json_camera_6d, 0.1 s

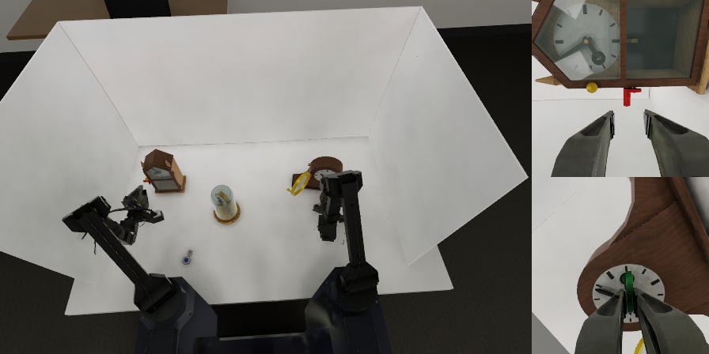R 255 33 1142, 14 -86 50, -50 37 78, 4. L -496 53 1149, 5 -84 54, 2 55 84, 29. Camera 1092, -2 -53 -85
{"right": {"position": [0.255, 0.033, 1.142], "rotation": [0.853, 0.360, 0.377, -0.502, 0.371, 0.782], "gripper": 0.004}, "left": {"position": [-0.496, 0.053, 1.149], "rotation": [0.999, 0.028, -0.044, 0.022, 0.546, 0.838], "gripper": 0.029}}

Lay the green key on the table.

{"right": {"position": [0.253, 0.035, 1.142], "rotation": [0.888, 0.335, 0.314, -0.435, 0.395, 0.809], "gripper": 0.000}, "left": {"position": [-0.496, 0.053, 1.149], "rotation": [0.999, 0.027, -0.045, 0.023, 0.546, 0.838], "gripper": 0.029}}
